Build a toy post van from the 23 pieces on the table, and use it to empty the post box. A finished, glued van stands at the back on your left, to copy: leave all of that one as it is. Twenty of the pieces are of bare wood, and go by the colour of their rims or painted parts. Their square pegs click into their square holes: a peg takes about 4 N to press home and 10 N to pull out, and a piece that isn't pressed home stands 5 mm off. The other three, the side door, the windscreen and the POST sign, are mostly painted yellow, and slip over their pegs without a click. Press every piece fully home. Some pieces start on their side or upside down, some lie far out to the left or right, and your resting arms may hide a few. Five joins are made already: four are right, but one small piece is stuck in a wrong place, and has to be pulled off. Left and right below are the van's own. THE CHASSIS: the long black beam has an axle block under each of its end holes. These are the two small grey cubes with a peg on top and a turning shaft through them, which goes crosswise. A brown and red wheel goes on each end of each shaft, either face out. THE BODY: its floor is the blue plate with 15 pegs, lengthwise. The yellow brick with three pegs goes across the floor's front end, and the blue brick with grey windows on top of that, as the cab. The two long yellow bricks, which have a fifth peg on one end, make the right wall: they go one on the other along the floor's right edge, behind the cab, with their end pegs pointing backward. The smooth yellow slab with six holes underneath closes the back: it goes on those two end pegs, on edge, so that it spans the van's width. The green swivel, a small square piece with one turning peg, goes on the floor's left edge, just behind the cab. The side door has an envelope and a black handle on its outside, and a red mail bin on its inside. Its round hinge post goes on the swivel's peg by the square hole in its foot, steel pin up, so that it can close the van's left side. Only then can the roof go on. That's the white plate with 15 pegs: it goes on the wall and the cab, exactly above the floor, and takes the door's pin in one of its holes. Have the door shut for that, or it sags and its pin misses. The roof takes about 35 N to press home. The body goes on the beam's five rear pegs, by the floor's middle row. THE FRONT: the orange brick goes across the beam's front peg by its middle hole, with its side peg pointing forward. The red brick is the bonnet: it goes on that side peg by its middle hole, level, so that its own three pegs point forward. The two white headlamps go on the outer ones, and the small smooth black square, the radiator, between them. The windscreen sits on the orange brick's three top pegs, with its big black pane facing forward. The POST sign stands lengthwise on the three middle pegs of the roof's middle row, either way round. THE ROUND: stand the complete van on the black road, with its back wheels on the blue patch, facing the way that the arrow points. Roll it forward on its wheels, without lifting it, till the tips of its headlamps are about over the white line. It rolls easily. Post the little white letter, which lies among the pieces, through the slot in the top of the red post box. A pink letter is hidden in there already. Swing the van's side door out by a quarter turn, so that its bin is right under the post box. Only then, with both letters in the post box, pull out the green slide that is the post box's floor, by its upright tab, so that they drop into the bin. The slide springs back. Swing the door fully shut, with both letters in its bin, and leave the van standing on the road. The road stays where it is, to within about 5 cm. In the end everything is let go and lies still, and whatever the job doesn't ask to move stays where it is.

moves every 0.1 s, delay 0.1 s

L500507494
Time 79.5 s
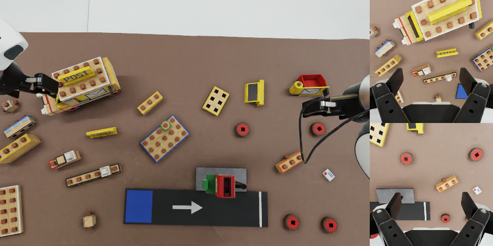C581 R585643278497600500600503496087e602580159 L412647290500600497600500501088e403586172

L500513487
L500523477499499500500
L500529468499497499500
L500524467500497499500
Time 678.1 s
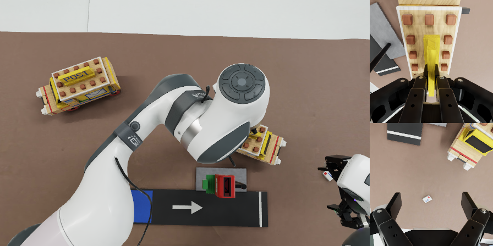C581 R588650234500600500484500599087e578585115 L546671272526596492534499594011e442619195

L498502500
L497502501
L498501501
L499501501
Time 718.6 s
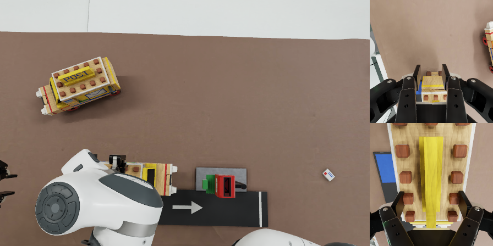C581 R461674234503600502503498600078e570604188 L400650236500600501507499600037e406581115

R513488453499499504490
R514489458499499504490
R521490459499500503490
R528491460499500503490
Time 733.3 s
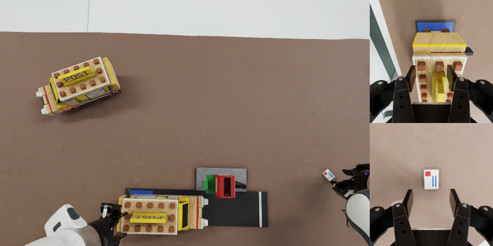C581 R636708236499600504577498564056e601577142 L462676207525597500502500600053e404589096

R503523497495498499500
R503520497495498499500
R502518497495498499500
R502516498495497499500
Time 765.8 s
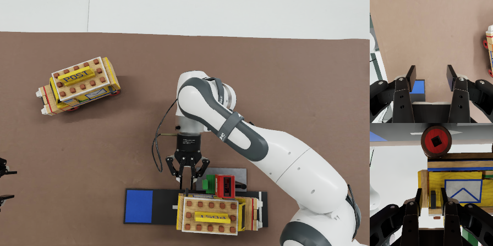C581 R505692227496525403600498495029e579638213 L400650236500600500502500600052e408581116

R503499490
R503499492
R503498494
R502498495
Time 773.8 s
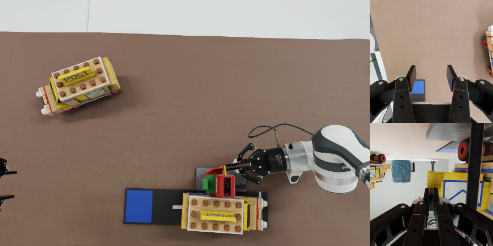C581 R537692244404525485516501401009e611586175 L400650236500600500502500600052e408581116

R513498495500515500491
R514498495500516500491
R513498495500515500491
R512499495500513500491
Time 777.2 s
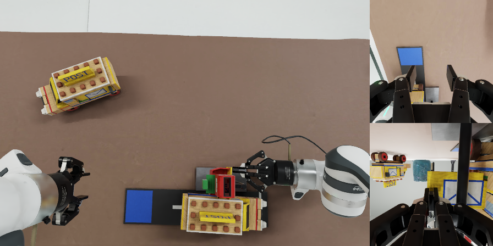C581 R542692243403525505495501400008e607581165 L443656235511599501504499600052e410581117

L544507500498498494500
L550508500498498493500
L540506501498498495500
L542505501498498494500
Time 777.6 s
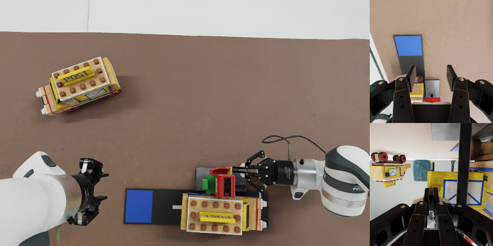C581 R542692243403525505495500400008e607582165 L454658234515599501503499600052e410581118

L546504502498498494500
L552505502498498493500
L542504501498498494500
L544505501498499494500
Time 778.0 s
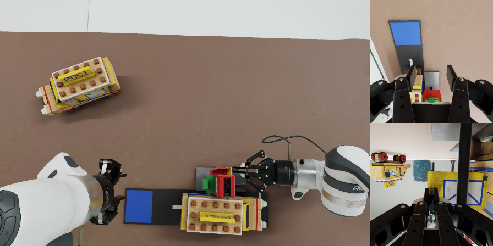C581 R542692243403525505495500400008e607582165 L465659234519598501503498600052e411580121

L546504501498499494500
L553505501498498493500
L543504501497498495500
L544505500497498495500
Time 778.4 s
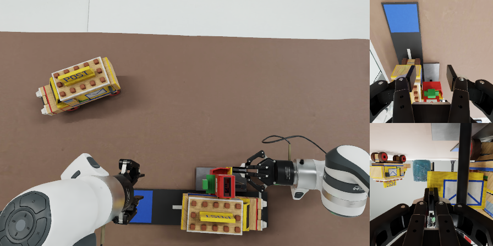C581 R542692243403525504496500400008e607582165 L478661234524597502503497600052e411580125

L547505501497499494500
L553505501497499493500
L543504500497499495500
L545506500497498495500
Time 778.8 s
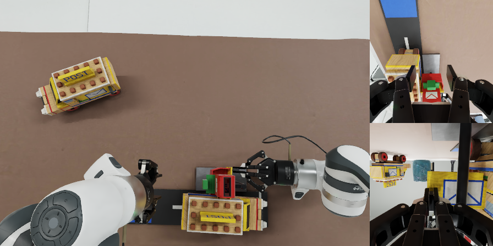C581 R542692243403525504496500400008e607582165 L489663234527596501504498600052e412579130

L547507500497498495500
L553508500497498494500
L543507499497499495500
L540509500497499496500
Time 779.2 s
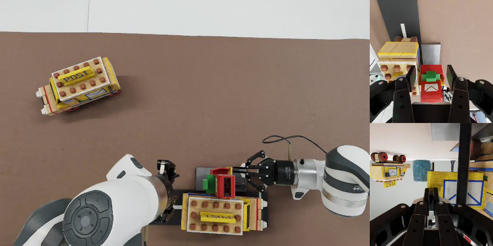C581 R542692243403525504496500400008e607582165 L499664233530595501503497600052e413579135

L536510501497498497500
L535510501498498498500
L532510500
L526509501
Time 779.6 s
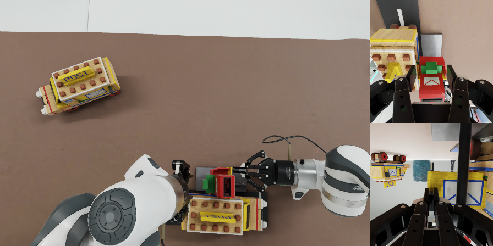C581 R542692243403525504496500400008e607582165 L508667233533594501503498600052e414579140

L521509502
L517509502
L514510502
L513510502
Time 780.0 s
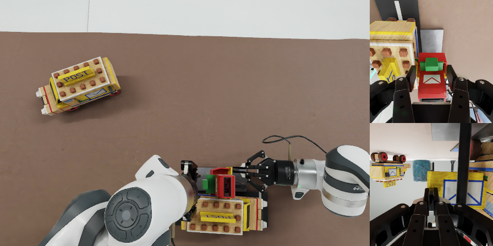C581 R542692243403525504496500400008e607582165 L512669233534594500503499600052e415579144

L513510501
L513510501
L512509501
L510507501
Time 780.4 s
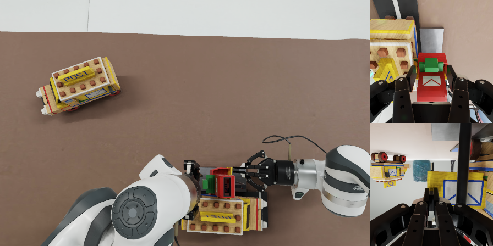C581 R542692243403525504496500400008e607582165 L514672233534594500503499600052e415580146

L509505501
L508503501
L508502501
L508502501
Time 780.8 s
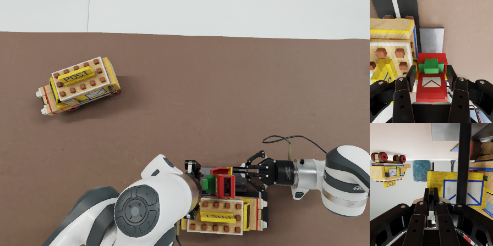C581 R542692243403525504496500400008e607582165 L515672233534594500503499600052e415580147

L507502501
L507502501
L504502501
L502501502
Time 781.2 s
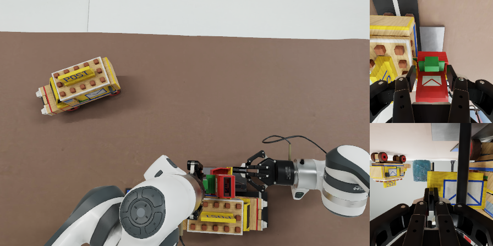C581 R542692243403525504496500400008e607582165 L517673233533594500502499600052e415580149

hold
L498499501
L498499500
L498499499
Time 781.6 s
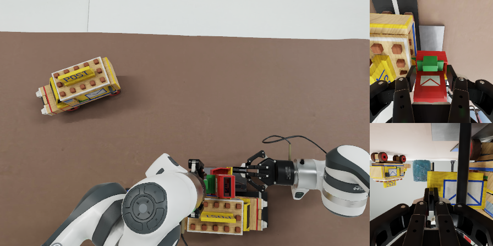C581 R542692243403525504496500400008e607582165 L517673234534594500502500600052e416580150

L498499499
L498499499
L498499499
L498499499
L498499499
L498499499
L498499499
L498499499
L498499499
L498499499
L498499499
L498499499
L500504499500500499500
L501508499
L502511499
L504513499
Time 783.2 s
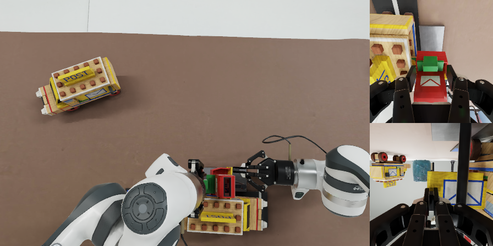C581 R542692243403525504496500400008e607582165 L516674234533594500501500600052e416580150

L505512499
L506512500
L507513501
L508514502
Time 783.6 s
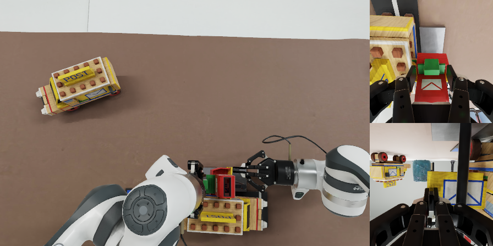C581 R542692243403525504496500400008e607582165 L516675233533594500501499600052e416580150

L508514502
L508512502
L508511502
L508509503
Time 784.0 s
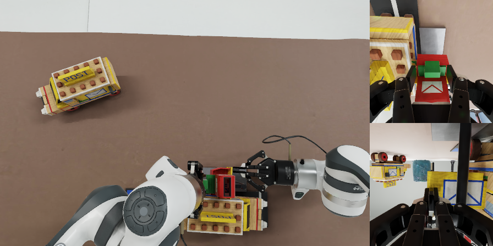C581 R542692243403525504496500400008e607582165 L516677233533594500501499600052e416580150

L508509503
L508509503
L508508502
L506506501
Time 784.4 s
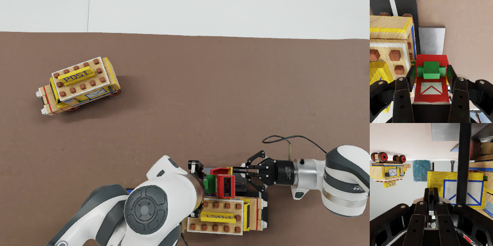C581 R542692243403525504496500400008e607582165 L517678233534594500502499600052e416581151

L505502501
L503498501
L502496501
L501496501
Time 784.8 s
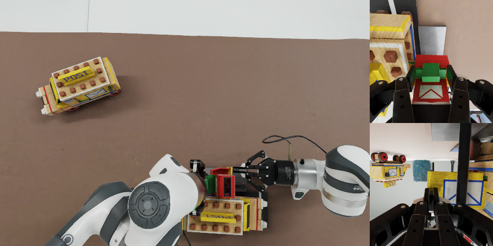C581 R542692243403525504496500400008e607582165 L519680233534594500502500600052e416581153

L499497500
L498499499
L498500499
L497500499
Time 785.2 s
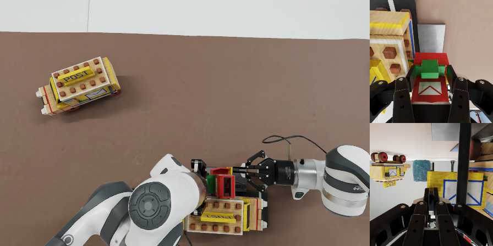C581 R542692243403525504496500400008e607582165 L519679234535594500502500600052e416581153

L497500499
L497500499
L498500499
L498500499
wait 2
L499499500500500501460
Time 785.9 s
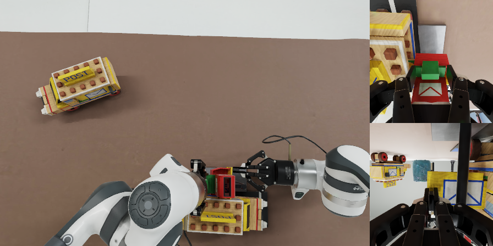C581 R542692243403525504496500400008e607582165 L519679234534594499502500600052e416581154

L499499500500500501460
L500499500500500500460
L500499500500500500465
L500499501500500500473
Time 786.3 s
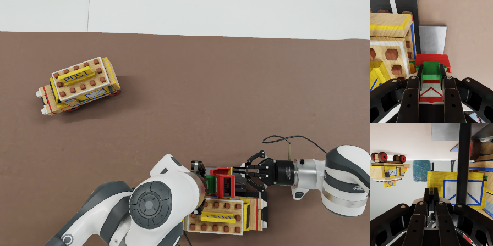C581 R542692243403525504496500400008e607582165 L518679233534594499502500600027e416581154

L500499501500500500473
L500499501500500500473
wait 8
L495499501
L489499501
L483500501
L478500501
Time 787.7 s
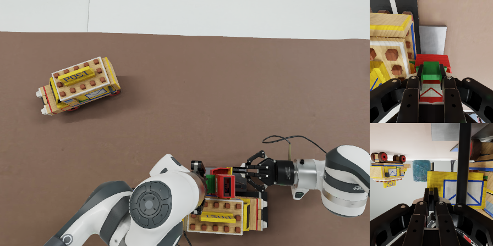C581 R542692243403525504496500400008e607582165 L518679233533594499502501600027e416581153

L478500501
L477500501
L476500501
L476500501
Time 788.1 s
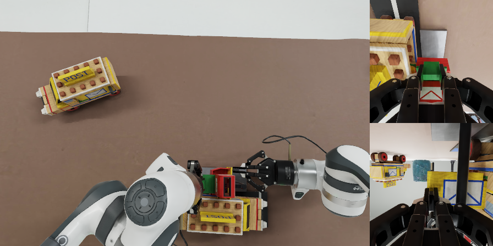C581 R542692243403525504496500400008e607582165 L515679233533594498502502600027e416581152

L477500501
L477500501
L477500501
L478500501
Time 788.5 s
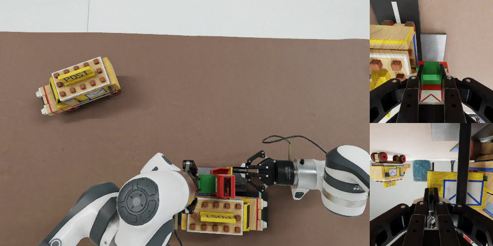C581 R542692243403525504496500400008e607582165 L513679233533594498502502600027e415580150

L481500501
L483500501
L485500501
L486500501
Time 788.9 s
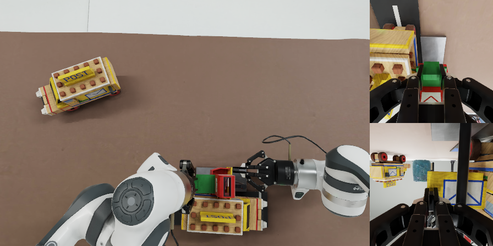C581 R542692243403525504496500400008e607582165 L511679233533594498502502600027e415580149

L486500501
L486500501
L488500501
L492500501
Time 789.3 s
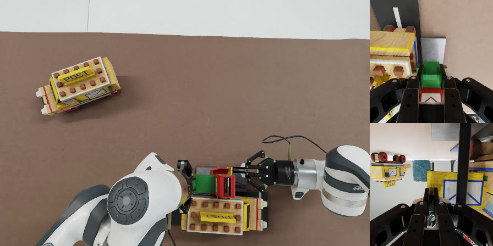C581 R542692243403525504496500400008e607582165 L509679233533594498502502600027e415580148

L496500501
hold
hold
hold
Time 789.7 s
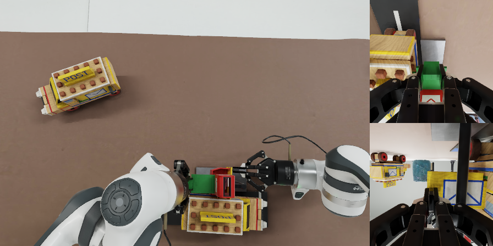C581 R542692243403525504496500400008e607582165 L507679233534594498501501600027e414580146

L506500500
L511500500
L518500500
L522500500
L524500500
L527500500
L528500500
L530500500
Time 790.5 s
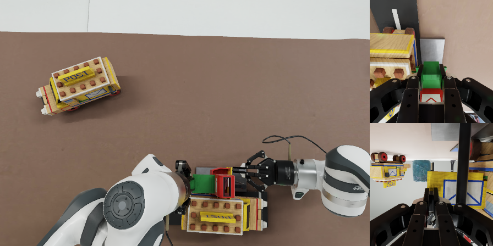C581 R542692243403525504496500400008e607582165 L509679233534594500502500600027e415580146

L530501500
L530501499
L531501499
L529501499
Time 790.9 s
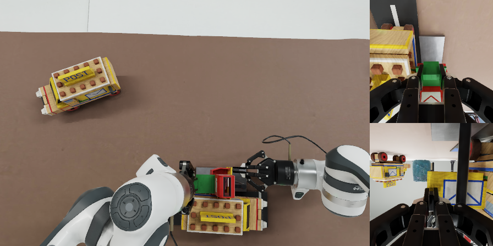C581 R542692243403525504496500400008e607582165 L511679233533594500502499600027e415580148

L526501499
L524501500
L522501500
L522501500
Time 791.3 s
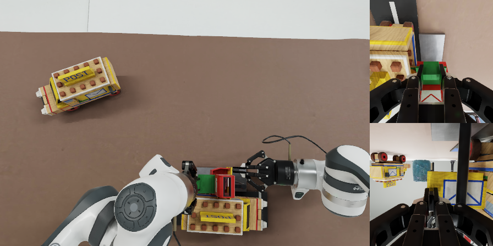C581 R542692243403525504496500400008e607582165 L512679233533594500502499600027e415580149

L522501500
L520501500
L515501500
L508501500
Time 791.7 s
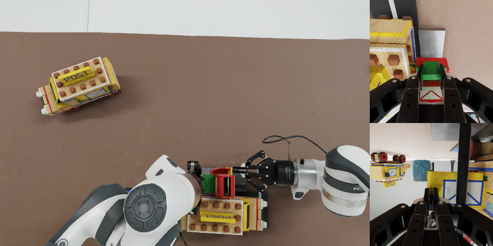C581 R542692243403525504496500400008e607582165 L517679233533594500502499600027e416581151

L503501500
hold
hold
hold
L498501500499499500522
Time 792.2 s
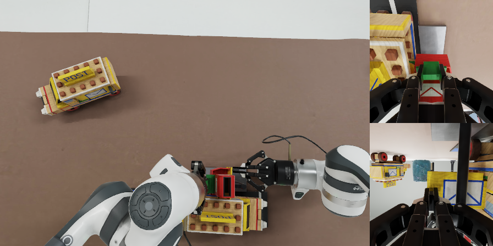C581 R542692243403525504496500400008e607582165 L518679233534594499502500600027e416581153

L498501500499499500522
L498501500499499500522
L498502500499500500514
L497504498
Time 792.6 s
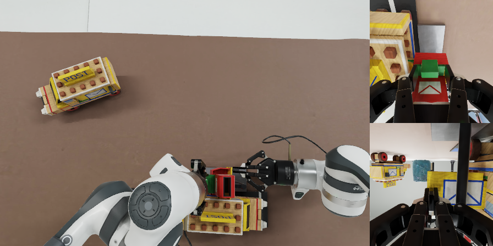C581 R542692243403525504496500400008e607582165 L519678234534594500501499600048e416581153

L497504497
L498503497
L498502497
L498501498
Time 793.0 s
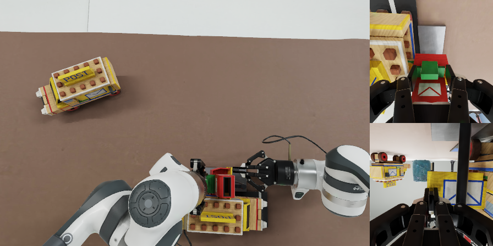C581 R542692243403525504496500400008e607582165 L518679234534594499501501600049e416581154

L499500498
L499500498
hold
hold
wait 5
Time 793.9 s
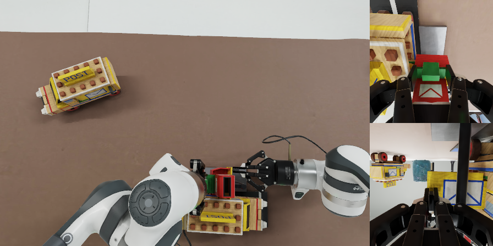C581 R542692243403525504496500400008e607582165 L518679233534594498502501600049e416581154

hold
L496490500
L492481501
L486467501
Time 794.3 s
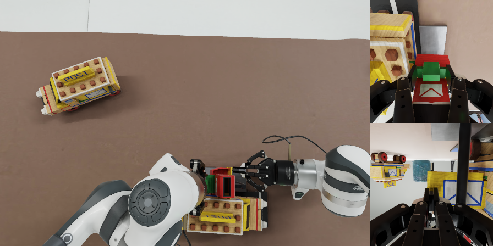C581 R542692243403525504496500400008e607582165 L518679233534594498502501600049e416581153

L481456502
L481455502
L471462502501499502500
L463470501
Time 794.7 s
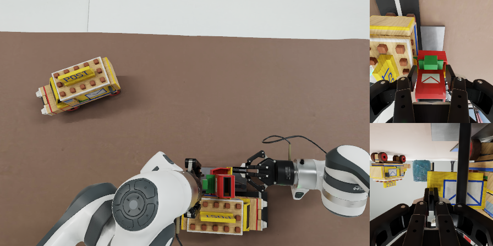C581 R542692243403525504496500400008e607582165 L514669234534594498502501600049e415580147

L456476501501499503500
L464485501
R499500500500498500491 L461490500501499503500
R498501501 L458493498501499504500
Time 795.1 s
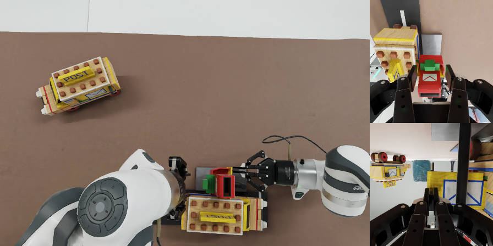C581 R542692243403525504496500400008e607582165 L504662235533594498502501600049e413579140

R496501501500496500491 L451493498501499505500
R496501501500496500491 L461494498501499504500
R494501502500493500491 L459494498501499504500
R493502502500491500491 L457495497501499504500
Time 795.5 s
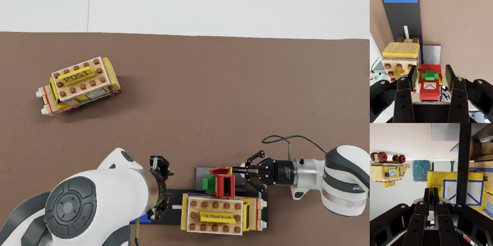C581 R542692243403525504496501400008e607582165 L493660235530595498502501600049e412579134

R491502503500489500491 L451495498501499505500
R492502503499490500491 L460496498501499505500
R491503502498489501491 L458496498501499506500
R491502502498488501491 L455496498502499507500
